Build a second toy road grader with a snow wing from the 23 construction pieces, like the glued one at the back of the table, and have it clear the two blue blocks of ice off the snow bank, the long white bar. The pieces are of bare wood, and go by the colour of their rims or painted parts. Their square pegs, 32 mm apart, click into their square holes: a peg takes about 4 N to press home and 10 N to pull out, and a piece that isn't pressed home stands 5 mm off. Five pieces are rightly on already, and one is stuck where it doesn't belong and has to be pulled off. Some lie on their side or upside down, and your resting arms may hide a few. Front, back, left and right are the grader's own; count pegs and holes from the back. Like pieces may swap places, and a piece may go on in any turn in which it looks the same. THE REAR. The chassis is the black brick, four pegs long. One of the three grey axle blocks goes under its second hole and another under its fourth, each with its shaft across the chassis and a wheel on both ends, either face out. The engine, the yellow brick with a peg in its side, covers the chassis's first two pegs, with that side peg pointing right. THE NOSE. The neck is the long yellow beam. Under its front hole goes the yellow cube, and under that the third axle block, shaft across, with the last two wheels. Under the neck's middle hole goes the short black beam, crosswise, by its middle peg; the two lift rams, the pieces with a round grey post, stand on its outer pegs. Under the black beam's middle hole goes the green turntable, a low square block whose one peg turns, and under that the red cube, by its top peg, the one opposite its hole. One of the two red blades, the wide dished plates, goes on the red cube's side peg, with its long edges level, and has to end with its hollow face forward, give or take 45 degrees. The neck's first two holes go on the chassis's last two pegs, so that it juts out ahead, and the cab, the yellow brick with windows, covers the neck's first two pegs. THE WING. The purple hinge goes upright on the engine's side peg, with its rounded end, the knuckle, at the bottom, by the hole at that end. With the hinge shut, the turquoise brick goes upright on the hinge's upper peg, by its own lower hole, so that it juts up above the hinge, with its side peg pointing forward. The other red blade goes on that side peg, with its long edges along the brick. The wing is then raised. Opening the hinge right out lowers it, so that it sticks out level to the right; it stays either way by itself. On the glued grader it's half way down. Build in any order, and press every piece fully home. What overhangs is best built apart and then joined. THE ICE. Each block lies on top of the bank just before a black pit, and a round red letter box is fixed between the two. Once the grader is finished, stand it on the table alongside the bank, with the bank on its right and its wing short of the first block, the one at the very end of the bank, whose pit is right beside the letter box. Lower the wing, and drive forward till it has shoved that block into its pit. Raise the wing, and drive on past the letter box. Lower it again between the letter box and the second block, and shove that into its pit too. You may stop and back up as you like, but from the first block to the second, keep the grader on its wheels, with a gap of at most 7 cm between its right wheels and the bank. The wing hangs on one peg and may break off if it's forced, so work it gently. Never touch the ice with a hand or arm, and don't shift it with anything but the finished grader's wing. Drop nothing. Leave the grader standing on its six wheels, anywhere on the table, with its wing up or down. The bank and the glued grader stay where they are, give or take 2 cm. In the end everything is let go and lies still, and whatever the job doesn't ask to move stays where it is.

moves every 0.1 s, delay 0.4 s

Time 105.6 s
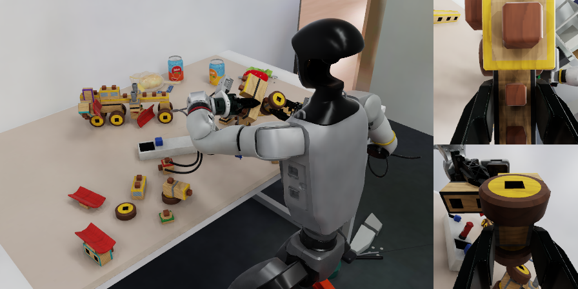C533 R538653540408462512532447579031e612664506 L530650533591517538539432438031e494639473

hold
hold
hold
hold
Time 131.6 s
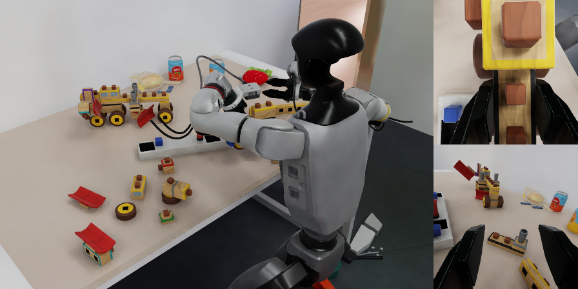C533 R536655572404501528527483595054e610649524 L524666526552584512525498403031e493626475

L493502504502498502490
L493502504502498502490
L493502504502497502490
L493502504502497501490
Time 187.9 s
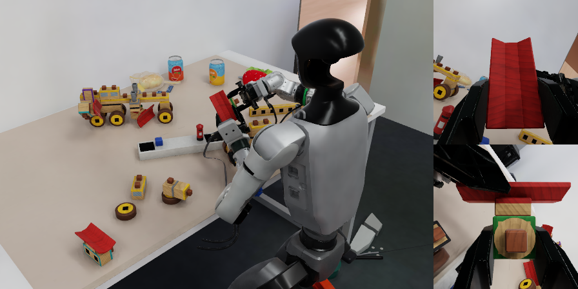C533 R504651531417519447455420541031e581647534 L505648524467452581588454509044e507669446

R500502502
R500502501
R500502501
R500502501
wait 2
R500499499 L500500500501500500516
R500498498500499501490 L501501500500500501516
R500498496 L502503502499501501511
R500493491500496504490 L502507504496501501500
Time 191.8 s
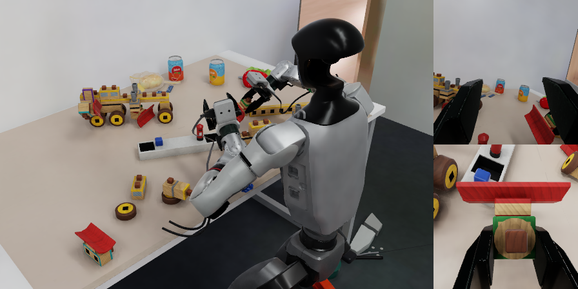C533 R521671563427565478454478586031e583639537 L499635519472460587596482522058e494656437

R514521501497503493490 L498497499
R508516501499501496490 L498498499
R506510502500501497490
R505507501500501497490
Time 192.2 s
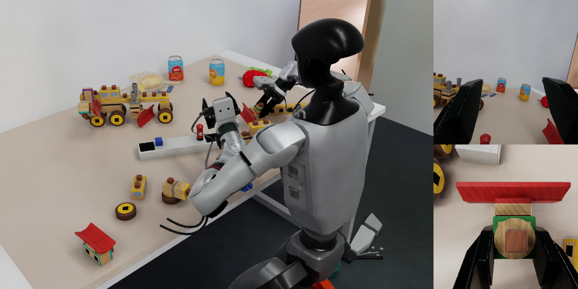C533 R532678566439577480466497594031e587637537 L499635519472461588596482523058e494655437

R506506501500501497490
R506506501500500497490
R506505501500500497490
R505504502
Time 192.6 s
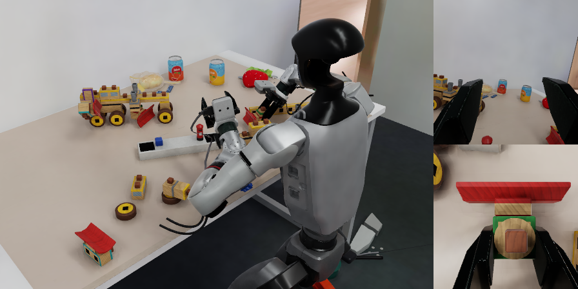C533 R534681566440578480468500595031e586638537 L498634519472461587596483523058e493655437

R502502500
hold
hold
hold
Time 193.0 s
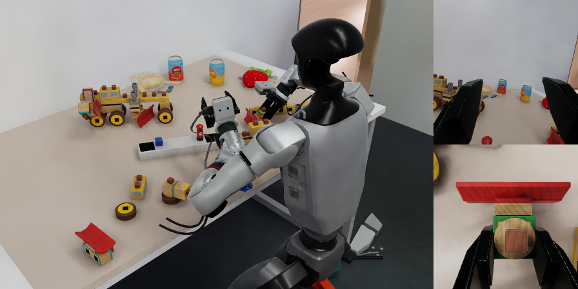C533 R535682566442579480468500595031e586638537 L498634519472460587596483523058e493655437

R500504500
R500507500
R500509500
R500508500
R500507500
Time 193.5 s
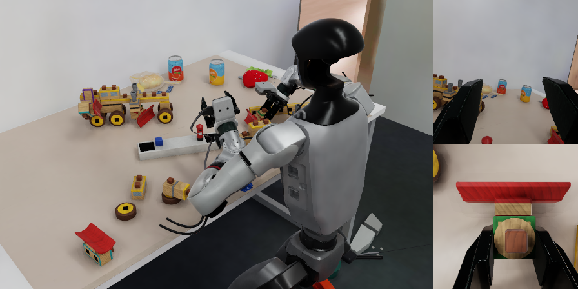C533 R535683566442579480468500595031e586639537 L498634519472460587596483523058e493655437

R501505501
R501504500
R500502500
hold
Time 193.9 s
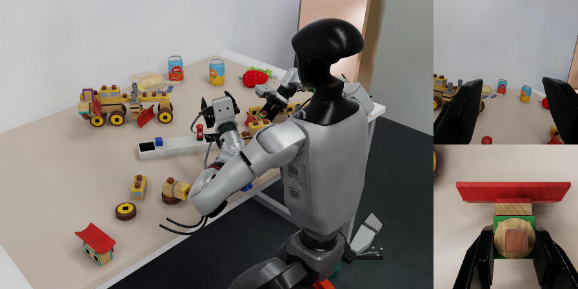C533 R535685566443579480468501595031e586640537 L498634519472460587596483523058e493655437

hold
hold
R499501500501500499516
R499501500501500499516
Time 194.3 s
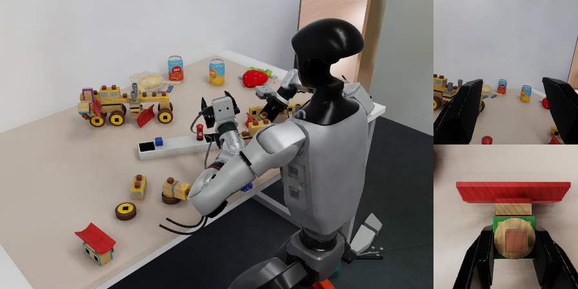C533 R535686566443579480468501595031e585640536 L498634519472460587596483523058e493655437

R500500499500500499512
hold
hold
hold
hold
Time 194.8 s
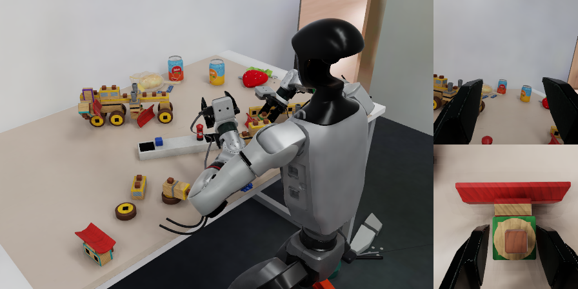C533 R535686566443580480468501595045e585640536 L498634519472460587596483523058e493655437

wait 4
Re497512497
hold
R500499503
R500497502
R499502498
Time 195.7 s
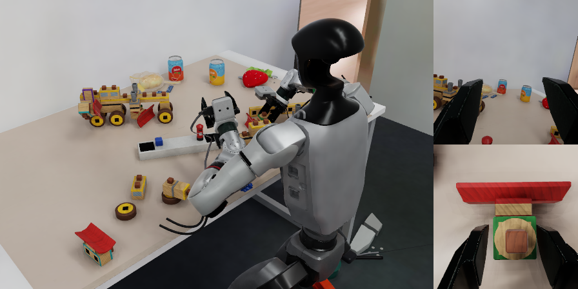C533 R535686566443580480468501595046e585640536 L498634519472460587596483523058e493655437

R500503497
R501502498
R501502499
hold
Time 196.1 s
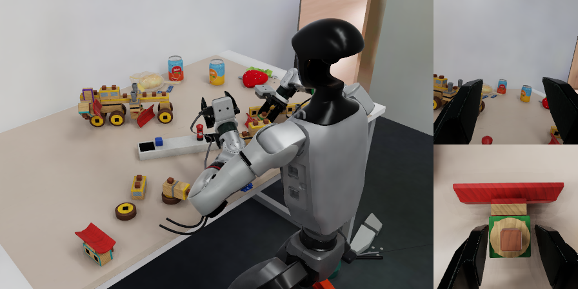C533 R535686567443580481468500595046e585642536 L498634519472460587596483523058e493655437

hold
hold
hold
R503491501
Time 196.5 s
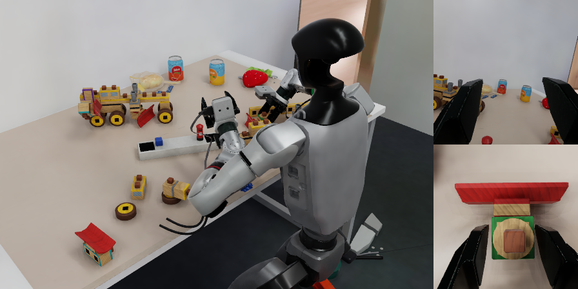C533 R535686566443580481468500595046e585643536 L498634519472460587596483523058e493655437

R506482502
R508474503
R507470502
R507465497500500503500
R508461493500501504500
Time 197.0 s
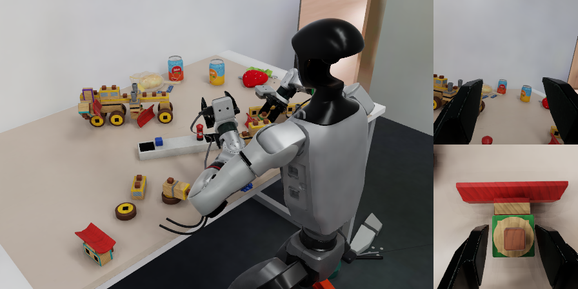C533 R536685566444580480468501595046e585642536 L498634519472460587596483523058e493655437

R510468469499505509500
R512477448498509513500e565489478
R511483431498510516500e571485465
R504480424498509520500
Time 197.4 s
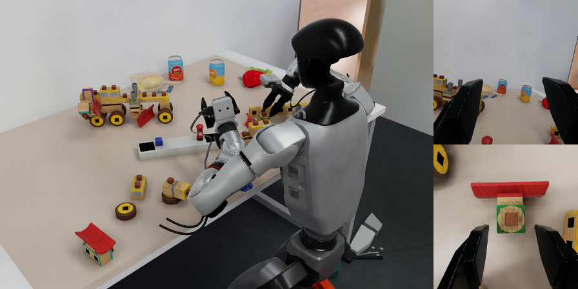C533 R540675567443580482469500595046e592638536 L498634519472460587596483523058e493655437

R502485424498510522500
R501481430501511524500
R500491445505510522500
R505508454506509517500
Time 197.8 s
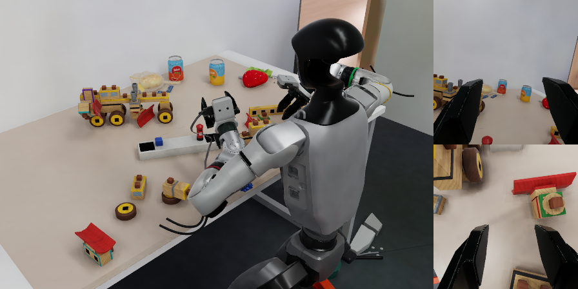C533 R549673550434574487483502599046e612635527 L498634519472460587596483523058e493655437

R503525472506505509500
R500534480504501505500
R493529490
R491523493
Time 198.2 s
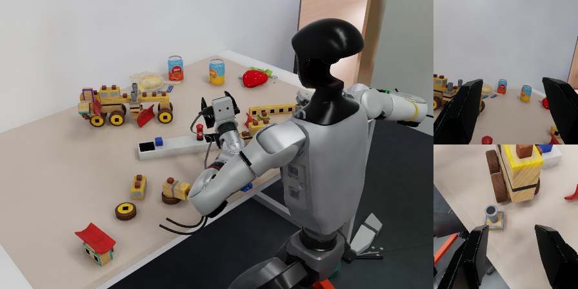C533 R552672526417555496498505600046e628641506 L498634519472460587596483523058e493655437

R493512494e497503506
R499508493e500498502
R503506493497500498500
R502503494
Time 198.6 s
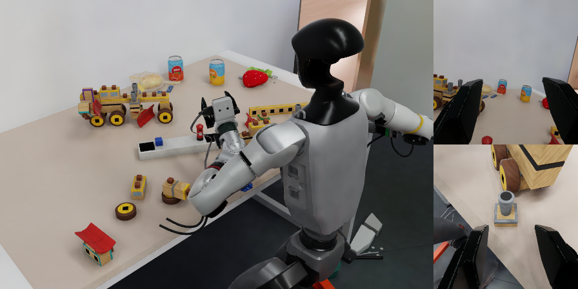C533 R551681521413549502501499600046e629647496 L498634519472460587596483523058e493655437

R502503495
R502502495
R501501496
R500501497
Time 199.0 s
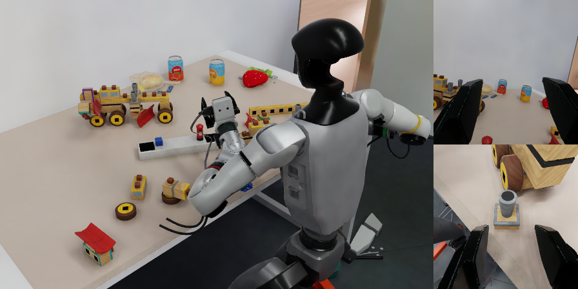C533 R549683521413550502501498600046e628649498 L498634519472460587596483523058e493655437

R499500498
hold
hold
hold
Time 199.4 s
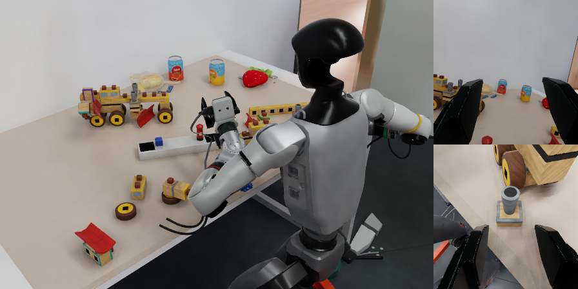C533 R550683520414550501501500600046e628648498 L498634519472460587596483523058e493655437

hold
R491505500
R482510500
R479514501
R483517500500501498500
R488515500
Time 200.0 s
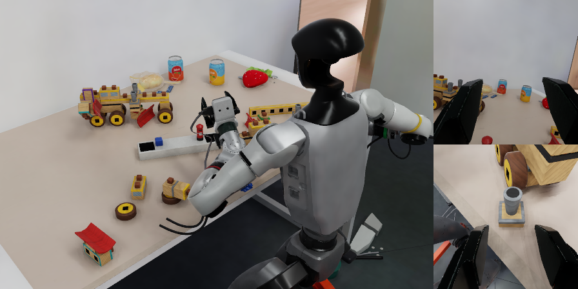C533 R549683520413550500501500600046e627649498 L498634519472460587596483523058e493655437

R491512500
R496508501
R499504501
R500502501
